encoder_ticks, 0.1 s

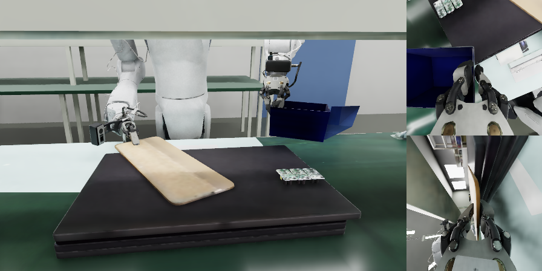R joints -122 -95 94 -103 -6 -21 27, 316 -139 62, 92 37 -13, -12 -6 -99, 7. L joints 115 -35 -101 -134 40 3 -53, 341 280 168, 57 -25 -78, -44 -90 -3, 3. Camera 1114 -11 353, -94 10 -31, 10 99 0
659,966,3123,874,1974,1806,2350,7,3357,1647,903,519,2505,2079,1448,3

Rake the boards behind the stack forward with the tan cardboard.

659,967,3123,874,1974,1806,2350,0,3443,1618,801,531,2495,2050,1457,0
